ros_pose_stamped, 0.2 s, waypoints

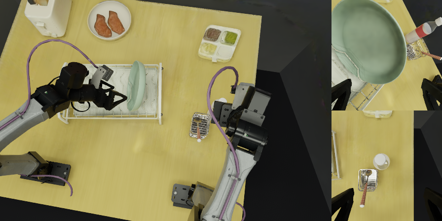R 283 -354 311, 49 -1 -87, 1 -100 2, 90. L 308 45 220, 33 -70 -63, -48 -70 53, 90. Camera 41 -186 1092, 26 5 -97, 17 -99 -1
right_pose: {position: {x: 0.2832, y: -0.3537, z: 0.3115}, orientation: {x: 0.968, y: 0.009, z: 0.252, w: 0.009}}
right_gripper: {position: 0.0896}
left_pose: {position: {x: 0.3081, y: 0.0448, z: 0.2202}, orientation: {x: 0.886, y: -0.172, z: 0.256, w: 0.347}}
left_gripper: {position: 0.0896}

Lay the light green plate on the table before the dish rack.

left_pose: {position: {x: 0.3017, y: 0.0210, z: 0.2268}, orientation: {x: 0.864, y: -0.181, z: 0.257, w: 0.393}}
